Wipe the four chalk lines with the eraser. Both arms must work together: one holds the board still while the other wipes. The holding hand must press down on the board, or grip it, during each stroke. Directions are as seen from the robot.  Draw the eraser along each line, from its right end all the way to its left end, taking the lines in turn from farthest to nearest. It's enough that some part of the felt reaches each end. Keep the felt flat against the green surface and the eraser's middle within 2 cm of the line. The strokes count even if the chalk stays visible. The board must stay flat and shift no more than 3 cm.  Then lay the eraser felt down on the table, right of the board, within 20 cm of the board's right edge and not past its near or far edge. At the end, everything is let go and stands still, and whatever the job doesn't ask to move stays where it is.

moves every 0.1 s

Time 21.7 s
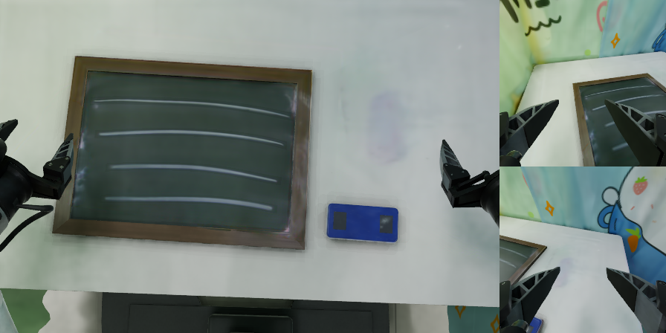C579 R580705301484559579598498521080e567692180 L428707305523560577596499472080e438693186

R496503496499496500500 L500503497499501500460
R492506493499491500500 L500506494498502501460
R494508492498491499500 L499506493498502501460
R494509491498491499500 L499508492497502501460
R492508490498490499500 L499509491497503501464
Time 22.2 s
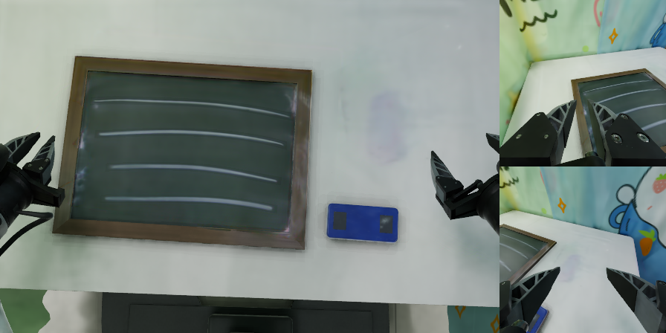C579 R576707298473560576594498535080e571690178 L428709302525562574595499469010e437692184

R492509489498489499500 L498510490497503501481
R495507492498492499500 L498508492497502500500
R495508492498492499500 L499509491497503501500
R492508491498490499500 L499510489497503501500
R491509490498489499500 L499512488496503501500e500497494
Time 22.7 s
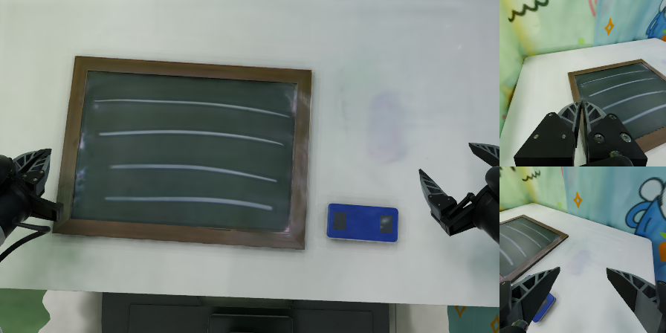C579 R572710294462562568586498550080e577686176 L427713298528566569593499464000e435690181

R494507493499492499500 L499508491497503501500e501499497
R494507492498492499500 L498508492498503501500
R491508490498490500500 L498510490497503501500
R491509490498489499500 L498512488496503502500
R494507493498492499500 L498508491497502502500
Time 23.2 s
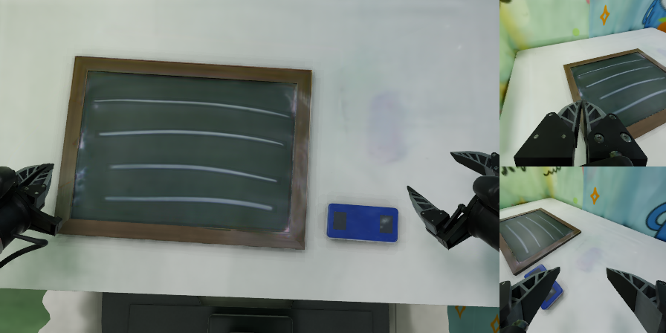C579 R568714290452564560577498564080e582684176 L427718293530570565591499459000e433688179

R493507493499492499500 L499509490497502501500
R491508491499490499500 L499510489497503501500
R491509489498489499500 L498512488496504502500
R494506492498492499500 L498509491497503501500
R494506492498492499500 L499508491497503501500
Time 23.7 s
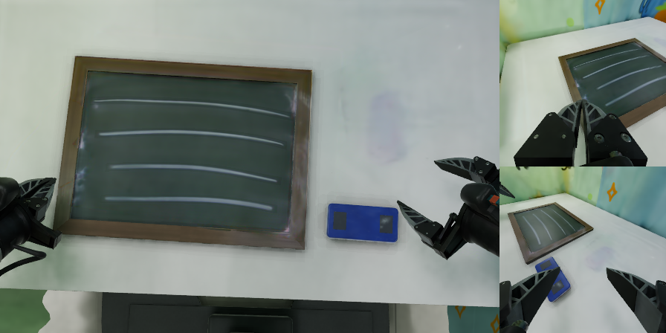C579 R564717286444566551566499575080e586681177 L427722289532574560589499454000e431686177

R492508491499490499500 L499510489497503502500
R491509490499489498500 L499511488497503502500e500496495
R494506493499492499500 L499509491497503501500
R494505493499492499500 L499508492498502501500
R493506493499492499500e516490505 L498508491498503502500
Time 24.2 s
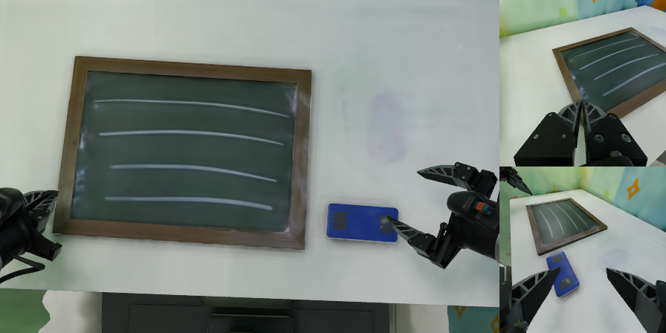C579 R559720282438567541554499584080e590679178 L426726284533577555586500449000e430685175

R493506494499492499500e517488506 L499509490497503501500
R496507493499492498500 L499509491497502501500
R497505494499494498500 L499507493498502501500
R496504495499494499500 L500506494
R496504495499494499500 L500505495498501501500
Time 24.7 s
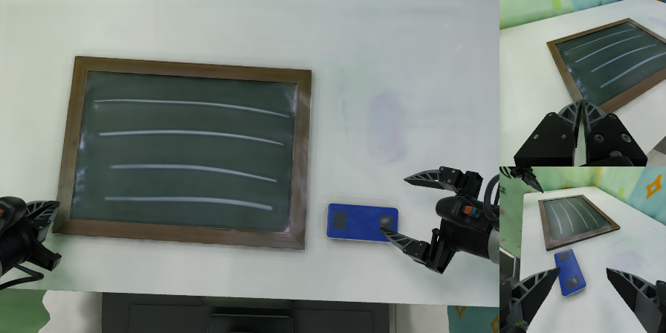C579 R557722280435568533545500590080e595676180 L426729281533579552584500446000e429683173

R497504496500495499500e511491505 L500505495
R497503497500495499500e512490505 L500504496499502501500
R498504495499495499500 L499503496
R498503496499496499500 L499504496499501501500
R497502497500496499500 L499504496
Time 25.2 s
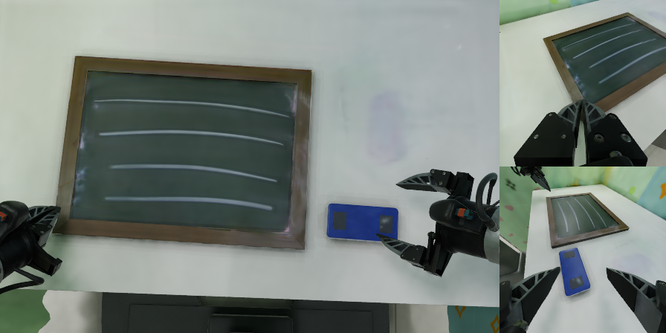C579 R555724278433569527537500593080e599673182 L426730279533580550583500444000e429682172

R497502497500496499500 L500503497498501501500
R498502498500497499500e508493504 L500503497
R498502498500497499500e509492505 L500503498
R498504496499496499500 L500503497
R498504496499496500500 L499503497499501500500
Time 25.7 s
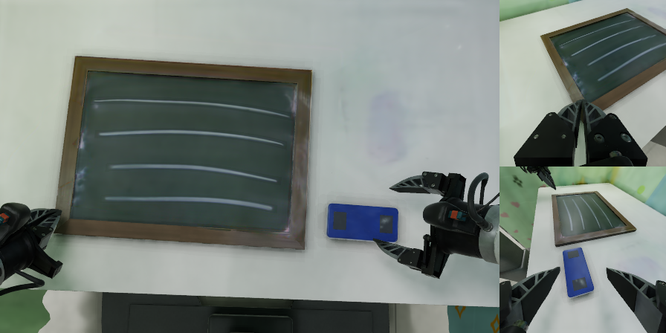C579 R553725276432570522531500595080e602671184 L426731278533581548582500443000e428682172

R498502497500496500500 L499503497
R498502498500497499500 L499503497499501501500
R497502498500497499500 L499503497
R498501498e507494505 L500502498
Re506494504
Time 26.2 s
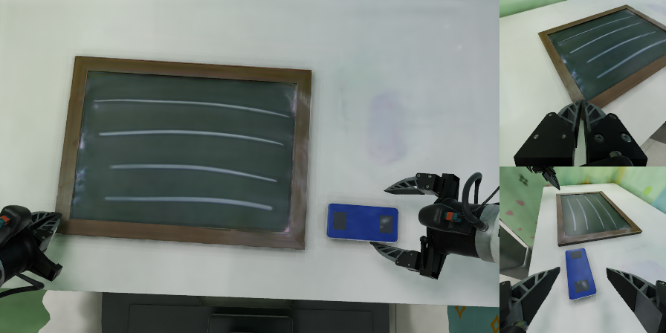C579 R552726276432570520527500596080e603670185 L426732277533582547582500443000e428681171

R501502498
hold
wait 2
R498505500500497500500 L500503500
R497508500500495500500 L500506500
R498508501500495499500 L499507499
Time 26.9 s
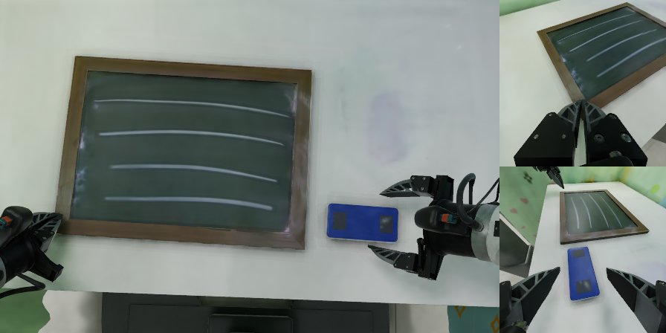C579 R551729275431570516523500597080e605670187 L426734277533582547582500442000e428681171

R499505502500497499500 L500505500
R498505502500497500500 L500504500
R498506501500497500500 L500504500
R498506501500497500500 L499504500
R499505501501497500500 L500504500
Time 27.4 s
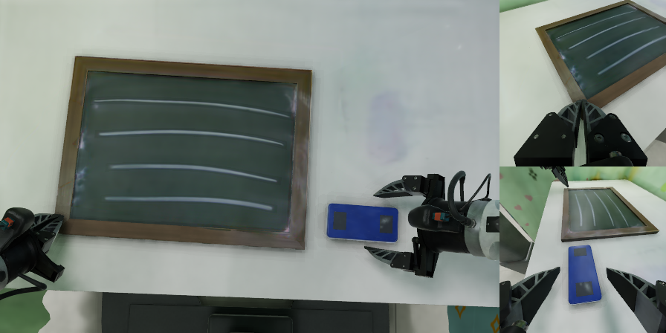C579 R550732275430571512518500598080e605670190 L426736277533582547582500442000e429681171

R499504501501497500500e504497507 L500503501
R499504501500497500500e505497508 L500503500
R500503502 L500503500
R500503502500498500500 L500503500
R499504501 L500503500
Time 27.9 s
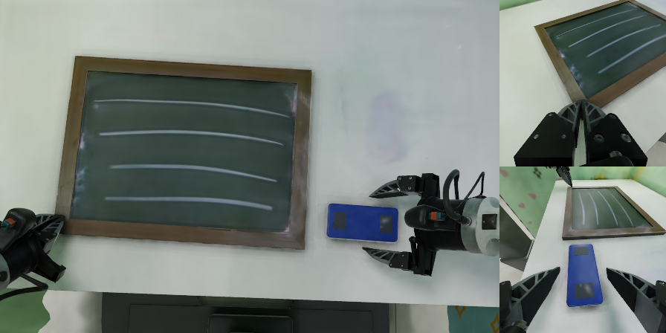C579 R549734275430570509514501599080e606670193 L426737276533582547582500442000e429682171

R499504501501498499500 L500503501
R498503501501497500500 L500503501
R498503501 L500503500
R499503502500498500500 L500504499
R499504501 L499505499
